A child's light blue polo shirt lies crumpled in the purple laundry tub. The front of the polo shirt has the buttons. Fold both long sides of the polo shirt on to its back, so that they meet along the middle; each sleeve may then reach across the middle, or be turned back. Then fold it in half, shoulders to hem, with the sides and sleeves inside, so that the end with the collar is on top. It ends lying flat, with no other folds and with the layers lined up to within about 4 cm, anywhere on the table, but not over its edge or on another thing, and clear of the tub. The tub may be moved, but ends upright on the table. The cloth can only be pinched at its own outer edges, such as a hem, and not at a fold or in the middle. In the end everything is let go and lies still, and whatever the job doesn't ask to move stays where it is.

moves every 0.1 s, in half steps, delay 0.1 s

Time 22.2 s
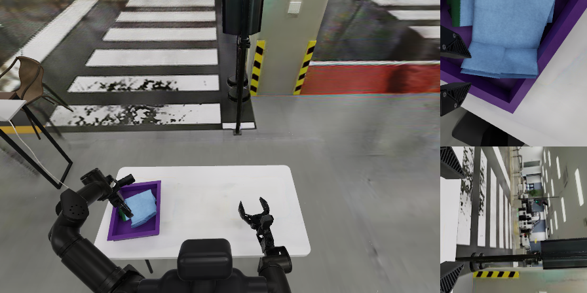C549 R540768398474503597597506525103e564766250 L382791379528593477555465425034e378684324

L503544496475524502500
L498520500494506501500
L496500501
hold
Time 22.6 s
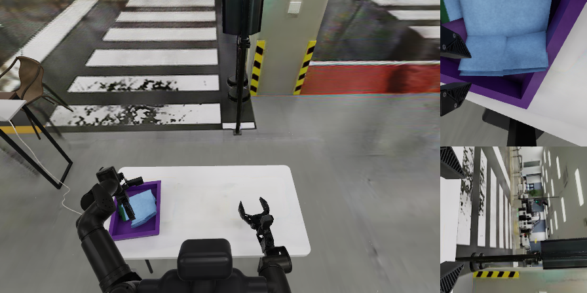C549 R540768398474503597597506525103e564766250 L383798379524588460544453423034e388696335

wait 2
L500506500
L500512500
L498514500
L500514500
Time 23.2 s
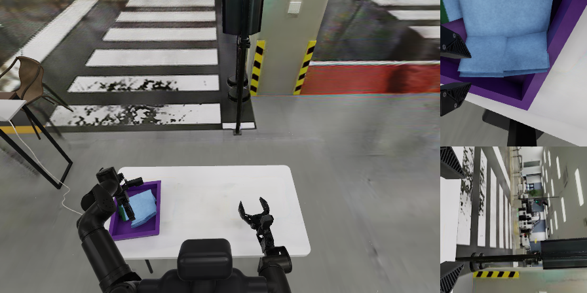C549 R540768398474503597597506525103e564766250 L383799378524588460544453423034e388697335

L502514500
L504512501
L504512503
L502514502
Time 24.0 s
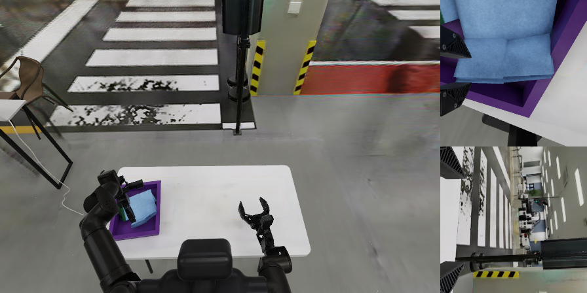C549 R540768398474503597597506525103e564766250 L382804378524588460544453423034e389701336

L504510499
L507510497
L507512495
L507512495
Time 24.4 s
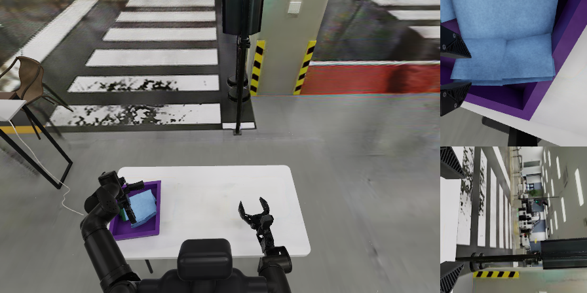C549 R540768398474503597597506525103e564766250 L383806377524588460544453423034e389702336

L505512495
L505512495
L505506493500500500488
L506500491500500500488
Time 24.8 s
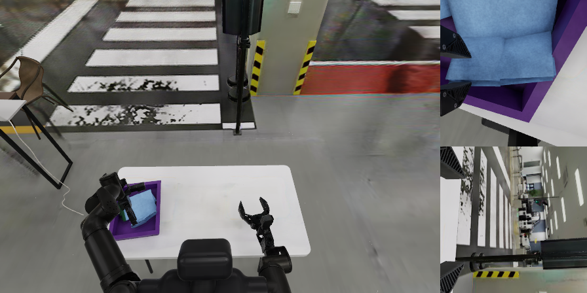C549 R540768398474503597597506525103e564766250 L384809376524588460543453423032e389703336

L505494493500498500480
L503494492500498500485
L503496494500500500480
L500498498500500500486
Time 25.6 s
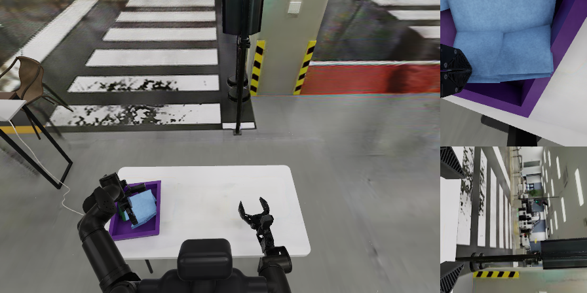C549 R540768398474503597597506525103e564766250 L385808375524588460543453423000e388700335

L497496504
L495490505
L497486508
L499486508
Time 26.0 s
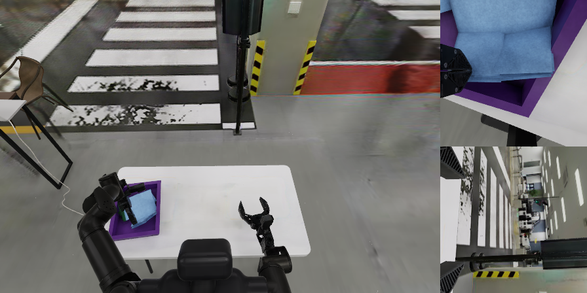C549 R540768398474503597597506525103e564766250 L384807375524588460544453423000e388700335

L498486510
L497486508
L497488508
L499492506
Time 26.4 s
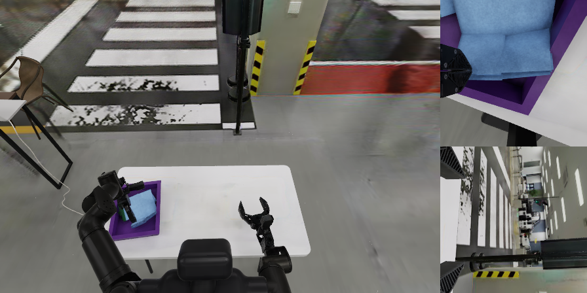C549 R540768398474503597597506525103e564766250 L384804376524588460544453423000e388699335

L501496504
hold
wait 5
L500502502500500500517
L497502504500500500517
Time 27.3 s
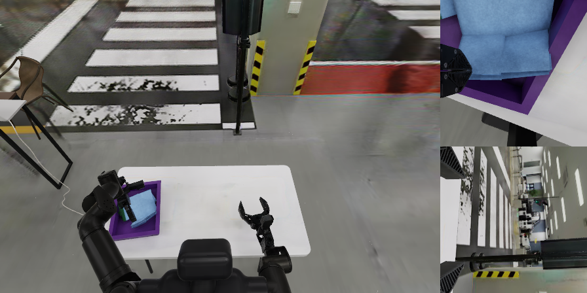C549 R540768398474503597597506525103e564766250 L384804377524588460543453423001e388699335

L498504502500500500531
L499504504500500500522
L500502502500500500514
L500502500500500500505
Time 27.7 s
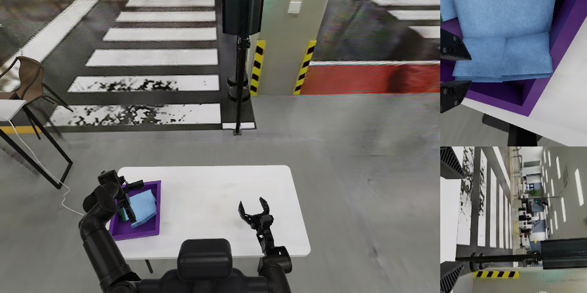C549 R540768398474503597597506525103e564766250 L383804378524588460544453423030e389700336

L500502500
hold
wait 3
L502506498
L502512498
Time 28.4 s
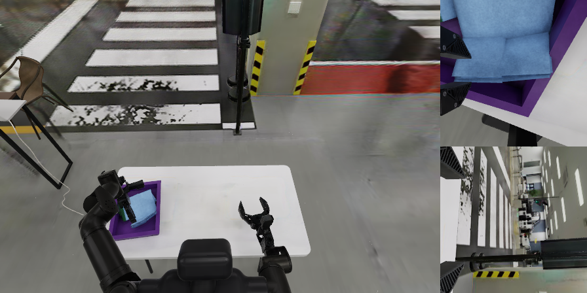C549 R540768398474503597597506525103e564766250 L383804378524588460544453423033e389701336

L503510496
L505510497
L505512495
L505510495
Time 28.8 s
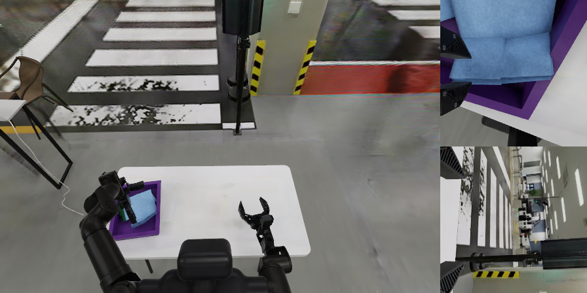C549 R540768398474503597597506525103e564766250 L383806377523589460543454423033e389701336

L505510493
L505512493
L503510492
L501510494
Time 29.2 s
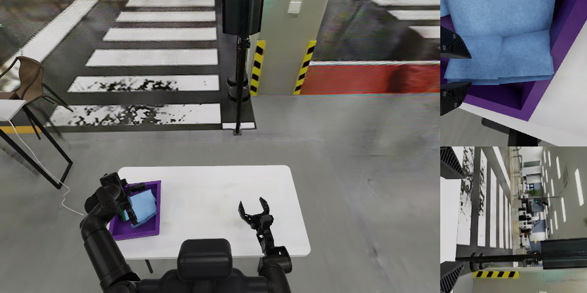C549 R540768398474503597597506525103e564766250 L384808376523589460543454423033e389702336

L501512492
L501508494
L501502496
hold
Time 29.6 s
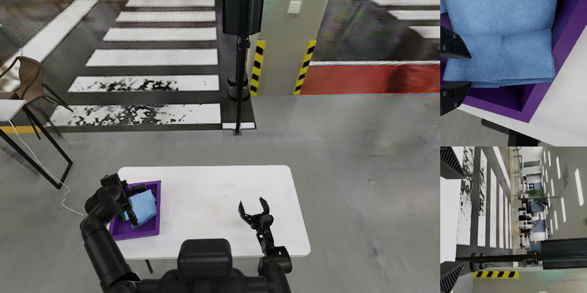C549 R540768398474503597597506525103e564766250 L385810375523588460543453423033e389703336

hold
L503506496
L503510494
L503506494500500500487
L501502494500500500487
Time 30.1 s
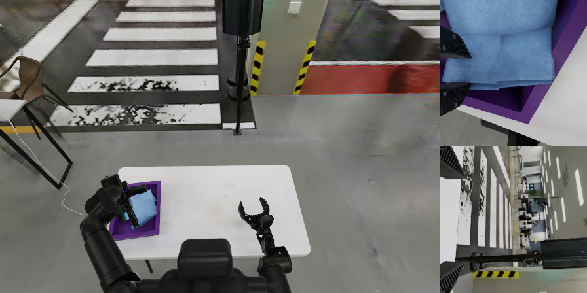C549 R540768398474503597597506525103e564766250 L385811375524588460543453423030e389703336

L501498496500500500480
L501498496500498500486
L498498498500498500481
L498498500500500500487
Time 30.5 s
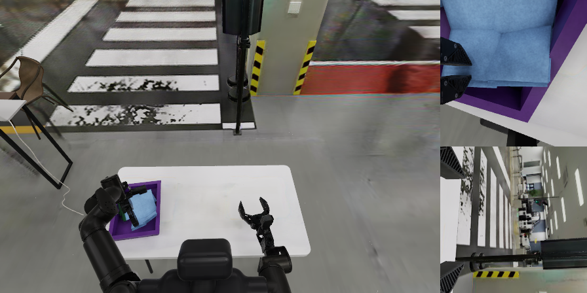C549 R540768398474503597597506525103e564766250 L386811374524588460543453423009e388702335

L498498500500500500494
hold
hold
hold
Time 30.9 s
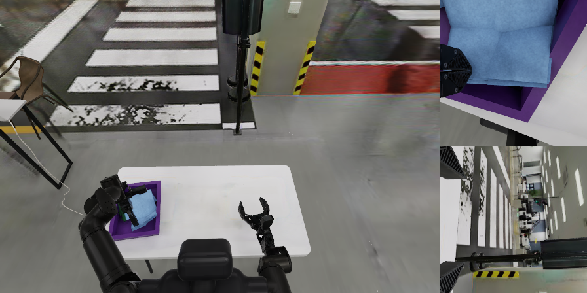C549 R540768398474503597597506525103e564766250 L385811374524588460544453423000e388702335

L494482509
L490466519
L490474519
L499492508
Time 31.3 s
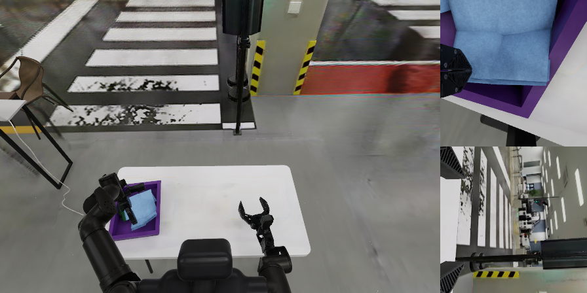C549 R540768398474503597597506525103e564766250 L384807376525588460544453423000e388701335

hold
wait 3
L485476514500510502534
L473452526499518504534
L470464531503532507527
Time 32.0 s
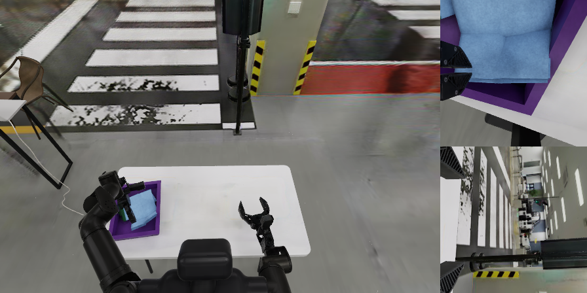C549 R540768398474503597597506525103e564766250 L382804377522588458540453422015e389701336

L473488524502546509510
L479502514500552510500
L477508512500554510500
L479514512500558510500
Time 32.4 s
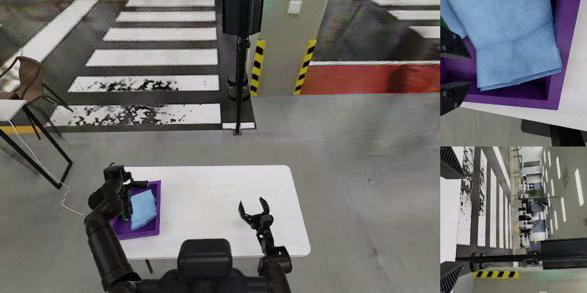C549 R540768398474503597597506525103e564766250 L377801382501590455514456411032e393701339

L479518512500560510500
L482518511500562510500
L482516511500560512500
L484514511500560512500
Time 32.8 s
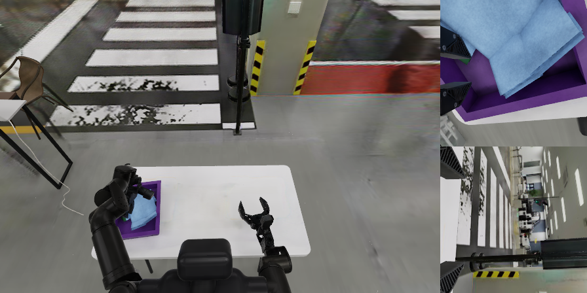C549 R540768398474503597597506525103e564766250 L372804385474589462478456413032e397699341

L484514511498560510500
L482514509498560510500
L482516511500560512500
L484516509498560512500
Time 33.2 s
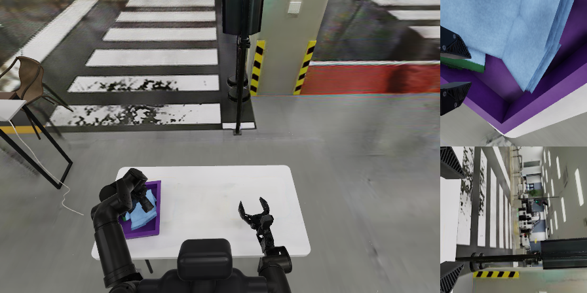C549 R540768398474503597597506525103e564766250 L368807388453586480445453430032e401694343

L484514509498560512500
L492508501499534506500
L501502494498508502500
hold
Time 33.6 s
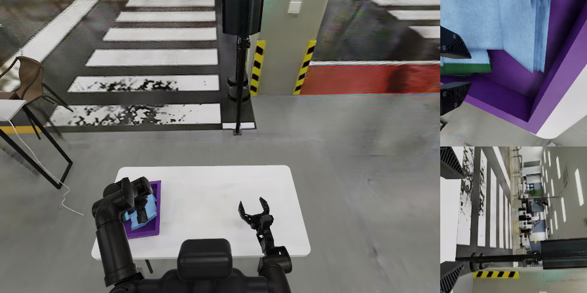C549 R540768398474503597597506525103e564766250 L366810389444582496429449451032e403690343

hold
hold
hold
L499506496
L495510493502502500500
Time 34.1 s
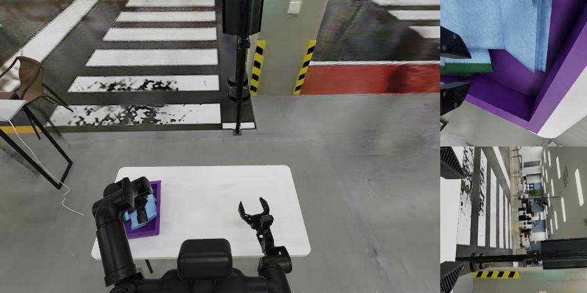C549 R540768398474503597597506525103e564766250 L366810390443582496429449452032e403690343

L495512493
L494512491
L493512495
L493512493
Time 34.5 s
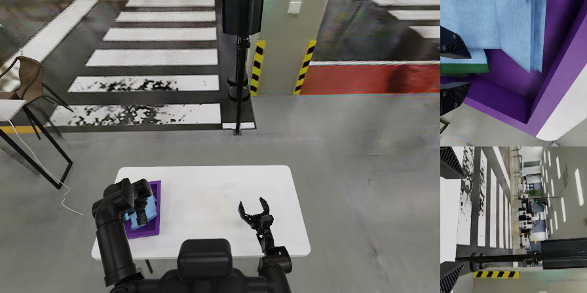C549 R540768398474503597597506525103e564766250 L365812388443582497429449452032e403690343

L493512493
L493512493
L492512490
L493512495
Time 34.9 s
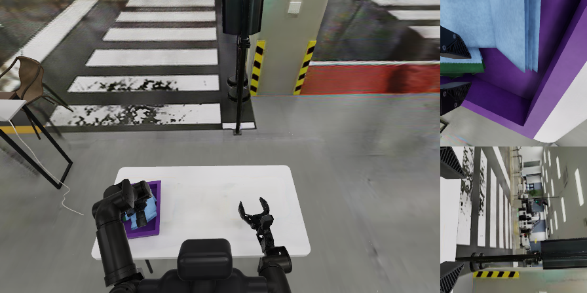C549 R540768398474503597597506525103e564766250 L364814387443582497429449452033e403692343

L492510497
L492510501
L490510500
L490510498
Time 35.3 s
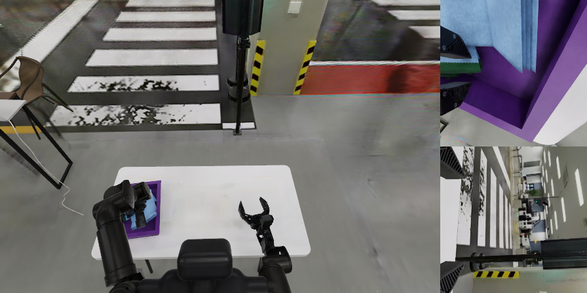C549 R540768398474503597597506525103e564766250 L363816387443582498429449452033e402694343

L490510498
L492510499
L492510497
L494506497500500500467
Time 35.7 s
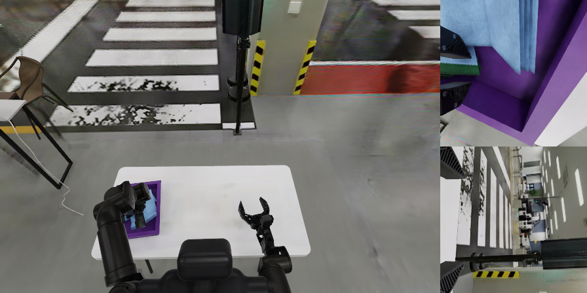C549 R540768398474503597597506525103e564766250 L362818387443582498429449452033e402695343

L496502499500500500467
L496500499500500500477
L496500499500500500489
L498500498500500500489
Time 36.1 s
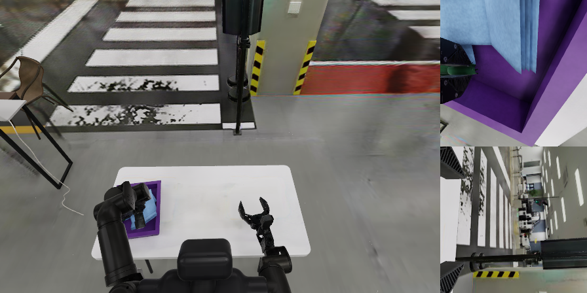C549 R540768398474503597597506525103e564766250 L361818387443582498429449452012e402696343

L498500498500500500489
L500494500
L502488502
L502484500
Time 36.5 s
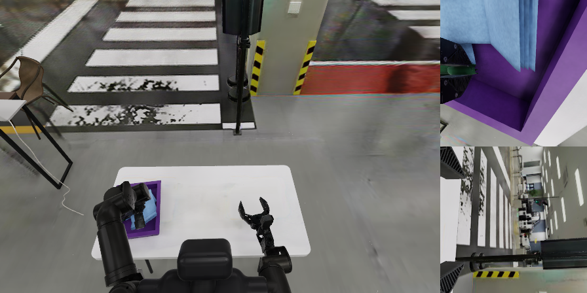C549 R540768398474503597597506525103e564766250 L362818387443582497429449452012e402695343

L502484498
L502484498
L502486500
L502488500
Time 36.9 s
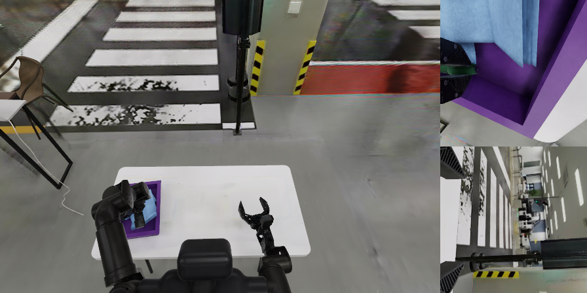C549 R540768398474503597597506525103e564766250 L362815387443582498429449452012e402692343

L500492498
hold
hold
hold
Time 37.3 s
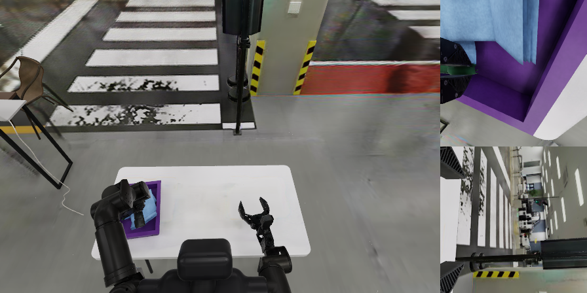C549 R540768398474503597597506525103e564766250 L362814386443582498429449452012e401691342

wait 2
R507502495500496500460 L502486500500500490490
R514504490498494498460 L504472501500500480490
R520508489497494495460e556478496 L501462504502496478490
R516506489498492498460e561476499 L501460506504492478490
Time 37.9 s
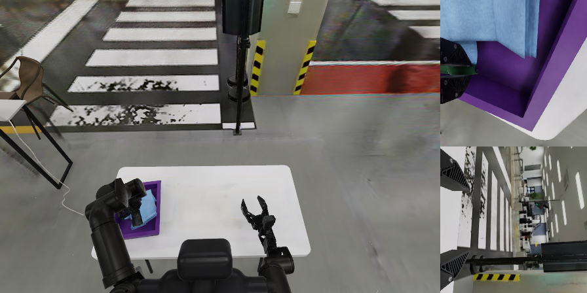C549 R541768397472503596596506528073e567765249 L363810386451587497424456452012e398687340

R516508489499490496468 L503462505504490478490
R516512489496492497478 L503464505504490480490
R525510486496490497490 L505452505505488470490
R530510481497488495500 L507438507507486461490
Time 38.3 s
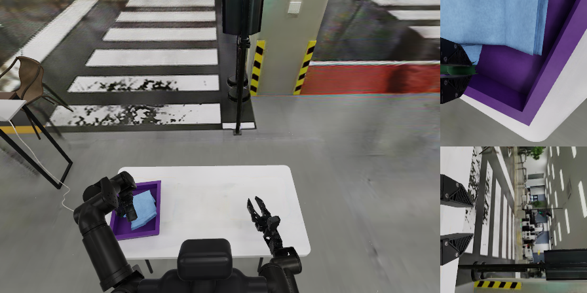C549 R544770394464505593593505536035e576761248 L365802386470595495421472445012e391683335

R536512480497488493500 L504428513507480461490
R534512480497486495500 L508428512507476461490
R536514480497486495500 L508430514507474463490
R536512480497486495500 L506432511507472463490
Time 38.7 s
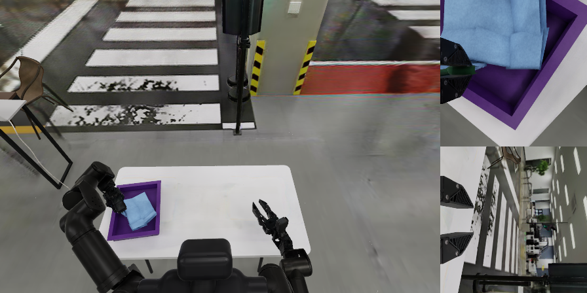C549 R550771390456508589590503544034e582757247 L366789387496600496425495434012e384682329

R534512480497486495500 L508434510506470465490
R534512480497486493500 L505436507504468466490
R534512480497486495500 L511436508504466466490
R536512480497486495500 L511436506504466466490
